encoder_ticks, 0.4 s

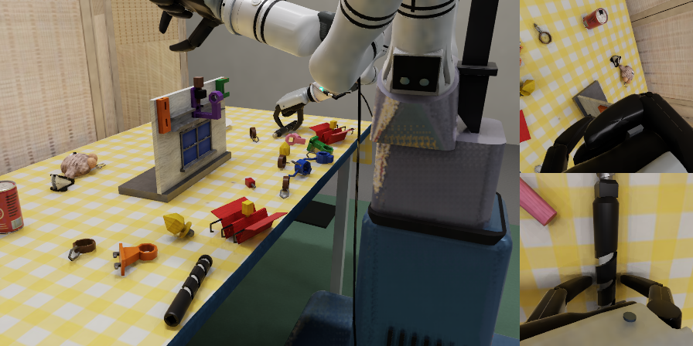R joints 26 -82 7 -69 -49 50 -28, 414 -462 10, 7 -1 -100, 99 -7 8, 31, tips -7 73 134, -6 127 140, -14 89 85, -32 88 81, -51 93 79. L joints 1 -63 -26 -131 95 71 63, 364 265 338, 66 -14 -73, 66 -36 66, 28, tips 13 70 134, 16 121 140, 20 86 84, 37 87 77, 56 94 73. Camera -49 878 391, 36 -86 -35, -92 -39 0
2345,1115,2131,1258,1493,2615,1731,31,-7,73,134,-6,127,140,-14,89,85,-32,88,81,-51,93,79,2065,1333,1757,560,3131,2859,2770,28,13,70,134,16,121,140,20,86,84,37,87,77,56,94,73

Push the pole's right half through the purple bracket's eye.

2344,1111,2130,1267,1489,2614,1736,0,-7,78,132,-5,122,139,-14,89,85,-32,88,81,-51,93,79,2065,1333,1757,560,3131,2859,2770,33,13,71,133,16,121,140,20,86,84,37,87,77,56,94,73
